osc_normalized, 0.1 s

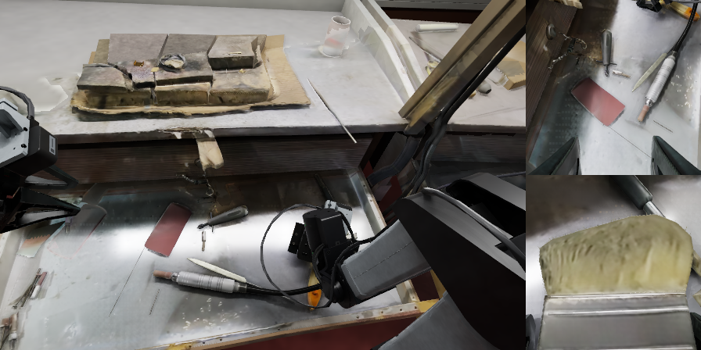R 278 -250 14, 59 -30 -75, -45 -89 0, 94. L 302 186 263, 13 -69 -71, -98 -20 1, 45. Camera 57 -2 622, 55 -20 -81, -20 -97 10

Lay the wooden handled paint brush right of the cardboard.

[0.000, 0.000, 0.004, 0.000, 0.000, 0.000, -0.81, 0.000, 0.000, 0.000, 0.000, 0.000, 0.000, 0.07]
